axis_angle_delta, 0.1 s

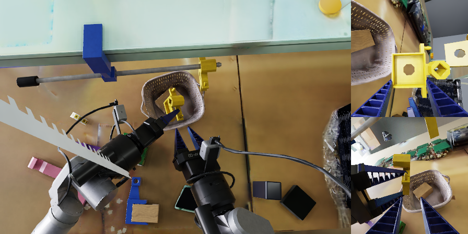R 392 -20 204, 89 34 -29, 22 -90 -38, 36. L 435 13 206, 68 -63 -38, 15 -39 91, 62. Camera 253 2 924, 24 0 -97, 0 -100 0

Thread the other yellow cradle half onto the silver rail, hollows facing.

right position: 0.0 0.0 0.0; rotation: 0.84 0.30 0.46 0.1; gripper: 3.7
left position: -0.1 -0.7 0.1; rotation: -0.93 0.08 -0.35 0.7; gripper: 2.0
